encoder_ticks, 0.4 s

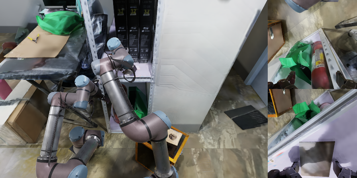R joints -24 -113 -31 -115 65 66, 487 165 761, 47 -2 -88, 4 100 0, 74. L joints -60 -35 -115 -97 78 28, 258 239 600, 44 0 -90, 0 100 0, 87. Camera -258 -392 1472, 59 41 -70, 58 -82 0
1774,758,1696,745,2783,2803,74,1367,1647,738,947,2930,2369,87

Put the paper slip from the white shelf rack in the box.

1776,766,1673,754,2780,2804,68,1367,1647,738,947,2930,2369,88
